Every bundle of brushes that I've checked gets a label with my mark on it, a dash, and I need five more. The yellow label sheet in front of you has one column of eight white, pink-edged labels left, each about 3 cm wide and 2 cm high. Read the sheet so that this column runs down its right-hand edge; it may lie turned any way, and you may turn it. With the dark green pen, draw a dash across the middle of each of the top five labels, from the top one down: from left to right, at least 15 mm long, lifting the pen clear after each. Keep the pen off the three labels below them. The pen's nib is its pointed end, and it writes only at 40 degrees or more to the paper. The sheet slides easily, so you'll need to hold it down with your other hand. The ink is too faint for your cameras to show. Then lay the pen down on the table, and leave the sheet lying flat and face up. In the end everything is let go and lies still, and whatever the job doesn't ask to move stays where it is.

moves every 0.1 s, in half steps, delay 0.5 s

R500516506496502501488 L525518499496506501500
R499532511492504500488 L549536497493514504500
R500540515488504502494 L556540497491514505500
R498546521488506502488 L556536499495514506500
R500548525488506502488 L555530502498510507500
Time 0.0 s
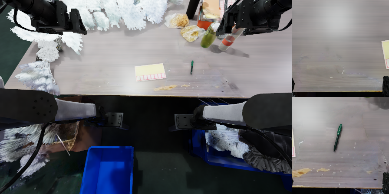C567 R577563342501588548600501497094 L431561348503587549600499496094

R500552525487508500494 L563538501498512507500
R500538521492508500500 L544524501500508506500
R500540521489508499488 L543526503500506506494
R501544523489508499488 L547530504500508506494
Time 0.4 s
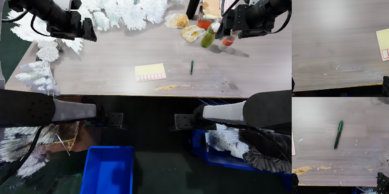C567 R577568343500590543600502496078 L440568348506591541599500486094

R499554523485508500493 L564544503495514506500
R500546519488508502500 L545536505495508506500
R500546519490508501488 L545538509495508506500
R500546519489508499488 L551544509494508506500
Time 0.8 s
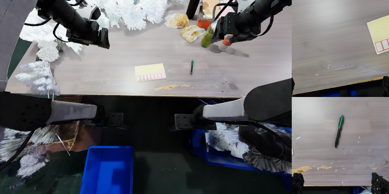C567 R577574346500593537600503493066 L450574347507593536597502477092

R498556521485508500494 L564552505492514507500
R497546518487506500500 L550542505494510506500
R499548517487506500488 L548542506494508506495
R498548515485508500488 L552544507494510506495
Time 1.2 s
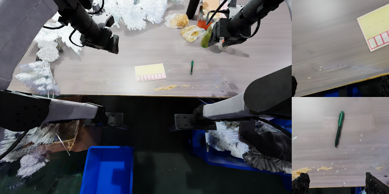C567 R577581349500595531599503490055 L459581346508594532595503468089

R497558518484508501493 L564554505492514507500
R498550513485506500500 L549546503494510506500
R497550511485506498500 L547544502494510506500
R497550511485506498500 L551546503494512506500
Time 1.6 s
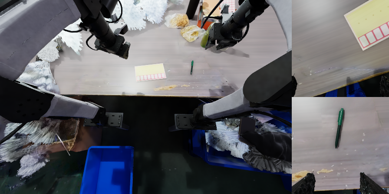C567 R576588351500597525599503488043 L469588346508596526591504460086

R496558514483508499500 L563556501490514507500
R497550509485506500500 L551546503492512507500
R499550509484508501500 L551542503494512506500
R497552509483508499500 L558538505495512504500
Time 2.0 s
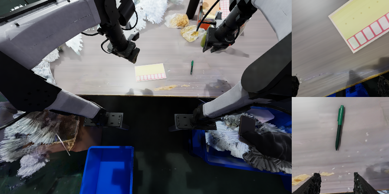C567 R576596354499598518599503484037 L479596346507598520587504451084

R495560512481508500500 L571544505493516504500
R497546509485506498500 L559532507494512502500
R497542509485506500500 L559530509494512502500
R497542511485506500500 L563532506494514500500
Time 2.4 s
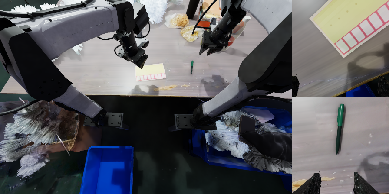C567 R576603357499599511598503481037 L488605345504599513582504443084

R498546513485506498500 L571540505492518500500
R496538514487506500500 L558536499492516500500
R496528514491504499500 L550532499492516500500
R498520513493504498500 L544524499492514500500
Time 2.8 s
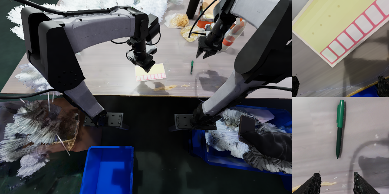C567 R576610358498600504598503478037 L495612345501600509578504438084

R497518511493504498500 L541524498491514499500
R498518507491504499500 L534522496491512499500
R497514505491502499500 L529518493491512499500
R497512505493502498500 L528514495493510498500
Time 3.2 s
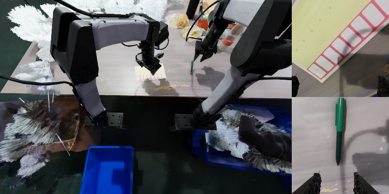C567 R575618360497600497597502476037 L503619346500600506574504433084

R497510503493502498500 L528512495493510498500
R497510503493502498500 L525512494494510500500
R497510503493502498500 L524512495494510500500
R497510503493502498500 L523512493494510500500
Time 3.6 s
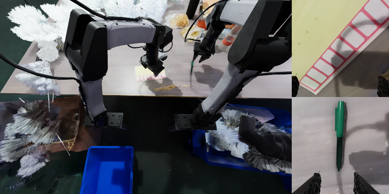C567 R575621361497600495597502474037 L508624347499600503571503429084

R496508501494500500500 L517508493494508500500
R496504501 L515504493495506497500
L513500494495504497500
L513500494495504497500
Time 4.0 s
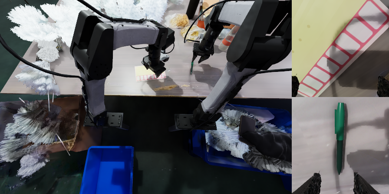C567 R575623361497600493596501473037 L510626347498600502569503427084

L510500493495504497500
L510500493496504499500
R497500497 L508500493496504499500
R498500492 L505500494
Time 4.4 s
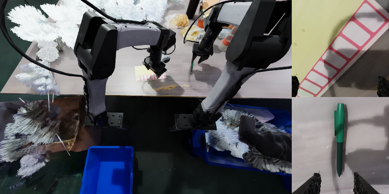C567 R575624362497600493596501473037 L511627347498600501568502427084

R499500490 L498500494
R499498490 L494500494
R499498490 L494500494
R499500490 L494500495
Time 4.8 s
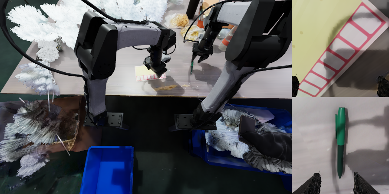C567 R575624363497600493596501473037 L513627347500600501567501426084

R500500492 L495500497
R501500496
hold
hold
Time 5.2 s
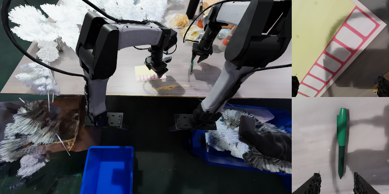C567 R575624363497600492596501473037 L513627346500600500566500425084

hold
hold
R501504497498502501500 L502516508
R501506497496502501500 L505534515
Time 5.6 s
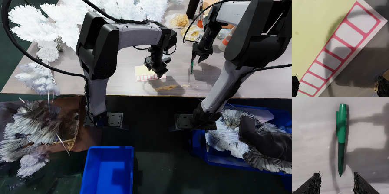C567 R575624362497600491596501473037 L512627346499600499566500425084

R501510496494500500500 L505546517
R501510496492500502500 L508550518503502497500
R501508496492500502500 L507540517505502494500
R501508496492500502500 L504538513505502496500
R501506496492500502495 L496544501500500500500
R500508494490500503495 L490550495497498503500
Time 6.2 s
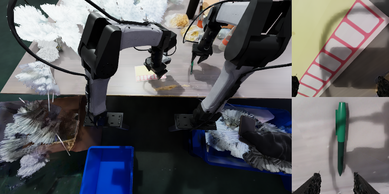C567 R575625361497599489596500473037 L512631346497600497566500425084

R500508494490500503500 L487540493
R500508492491500505500 L491528497
R501508491491500505500 L496524501498484501500
R501506491491500505500 L502524506498468501500
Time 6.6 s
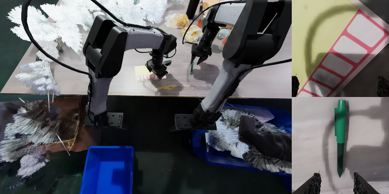C567 R575627361496599485596500473035 L514635347498600498565500424084

R500508494491500505500 L505524511500454500500
R500508492491500505500 L507524515498446501500
R500508492491500505500 L507524517499442503500
R500508492489500505500 L506524519499440503500
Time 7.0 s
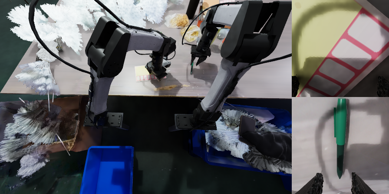C567 R575628361496598480596499473032 L514637347497600498566500425084

R500508492489500505500 L504524520501438502500
R500508492490500507500 L502524520501438502500
R500508487490500507500 L501524523501438502500
R498506488490500507500 L499524523501438502500
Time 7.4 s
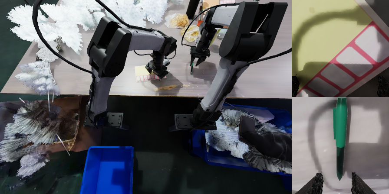C567 R575630360495597477596498473032 L515637348498600497579500438084

R499506490490500507500 L498526526501436502500
R499508490490500507500 L496526526501436504500
R499508490488500508500 L494526527499436504500
R498508488488500508500 L491526526499438504500
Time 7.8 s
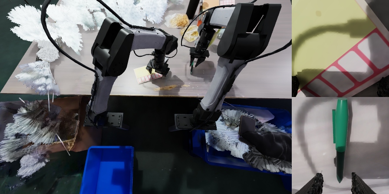C567 R575632360495596473596498473032 L517637351498600497593501463084

R498508488490500507500 L489526526501438504500
R500506487490500507500 L487526525501438504500
R498506488492500507500 L485526526501436504500
R499506490494500506500 L485526526500436506500
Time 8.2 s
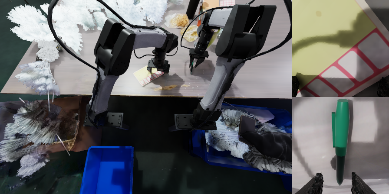C567 R575633360494595469596497473032 L517637353499600497599501486084

R498506488495500506500 L483526526500436506500
R498508488495500506500 L481526525500438506500
R498510488495500506500 L479528526500438506500
R498512488495500506500 L476528524500438506500
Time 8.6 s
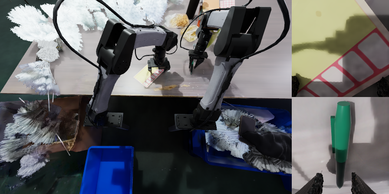C567 R575635360494594466596497473032 L517637356500600497599500512084

R498514488495500506500 L474526525500436506500
R498516488496500508500 L472528524500436508500
R499516490496500508500 L472528524500436508500
R499518490497500505500 L469528522500436508500
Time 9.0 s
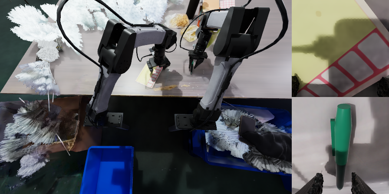C567 R575635360494594466596497473032 L517637359500600497593501537084

R499516490498500507500 L467528521500436508500
R499516490498500507500 L465528521501436510500
R499516490498500507500 L462528520501436510500
R499516490498500507500 L458528521501436510500
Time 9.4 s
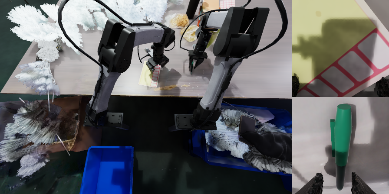C567 R575636360494594466596497473032 L515637361501600497580501560084

R499516490498500507500 L454528521502436512500
R499516490498500507500 L452528519502436512500
R500512494 L457512518504450511500
R500508500 L463496516505464509500
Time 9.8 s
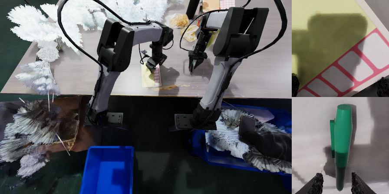C567 R575636360494594465596497473032 L514637363502600497559501581084

R499504503 L466482513505476509500
L469468510505484509500
L473466506505488509500
L475458508505490509500
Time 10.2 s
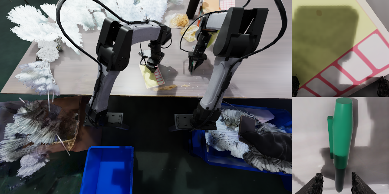C567 R575637358492593464596498474032 L513637364503600497541501591084

L476454510506492506500
L478452511506492506500
L478456509506492506500
L478454509506492506500
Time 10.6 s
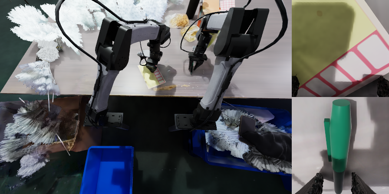C567 R575638359491593464596499474032 L511636365502600496535503594084

L477456507506492506500
L477456507506492506500
L478460509508492506500
L478464509508492506500
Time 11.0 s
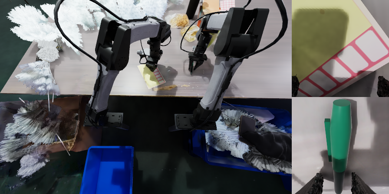C567 R575638359491593464596499474032 L511632365502600496534503594084

L478468509508492504500
L480470510508492504500
L480470510508492504500
L480468510509494503500
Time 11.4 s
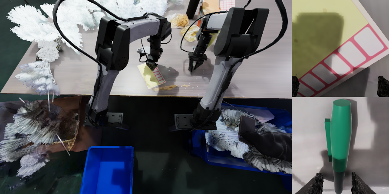C567 R575638359491593464596499474032 L511630365501600496534504594084

L483470512509494503500
L488474508507496502500
L492486502
L496498499
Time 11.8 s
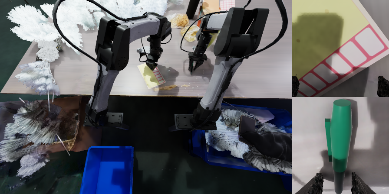C567 R575638359491593465596499474032 L511630365500600495534504594084

hold
hold
hold
hold
